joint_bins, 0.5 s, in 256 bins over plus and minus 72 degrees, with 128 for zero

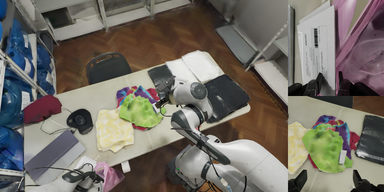R joints -1 -64 -8 -164 -7 127 -5, 348 -370 393, 46 -1 -89, 1 -100 2, 89. L joints 5 15 -14 -162 147 146 -82, 353 290 6, 56 17 -81, -77 -25 -59, 34. Camera 65 -8 1217, 39 -31 -87, -62 -79 0

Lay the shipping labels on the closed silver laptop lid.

128 128 128 128 128 128 128 255 127 117 128 125 123 134 132 0
